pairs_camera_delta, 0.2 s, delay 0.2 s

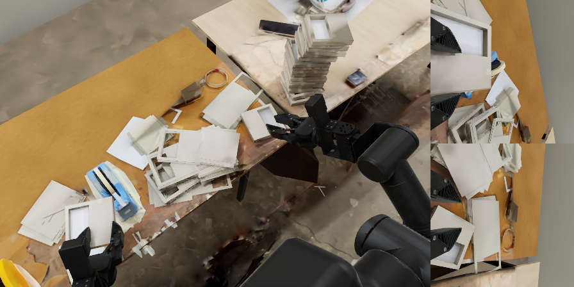R 181 -64 976, -62 -23 75, 67 -65 35, 37. L -278 211 791, -20 -45 87, 97 -20 11, 59. Camera 948, 0 -48 -88

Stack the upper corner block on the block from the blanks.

R: position x=+53 y=-11 z=+60 rotation rx=+0.1 ry=+10.2 rz=+18.8 grip=+1 | L: position x=-47 y=+67 z=+51 rotation rx=-0.3 ry=-7.8 rz=-14.1 grip=-41
